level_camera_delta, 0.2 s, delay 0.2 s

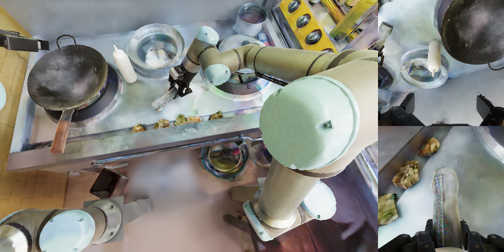R -71 700 430, -46 87 -18, -59 -14 80, 41. L -419 347 375, 23 74 63, -94 0 34, 88. Camera 774, 0 94 35, 100 0 0

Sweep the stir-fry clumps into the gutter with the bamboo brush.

R494522498482510514460 L500500500
